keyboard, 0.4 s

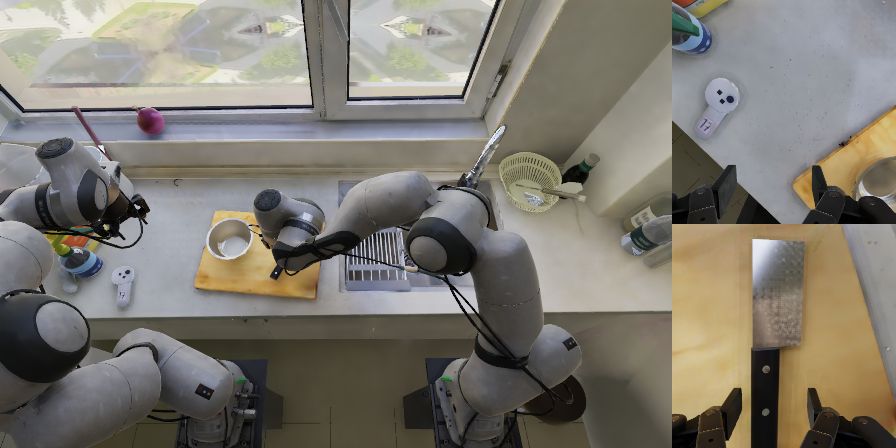R -166 1107 486, 2 100 1, 90 -1 -43, 59. L -575 912 487, -4 100 1, 70 2 71, 66. Camera 1387, 0 88 48, 100 0 0

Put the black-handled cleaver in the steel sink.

R> f2 x43 L> d1 r1
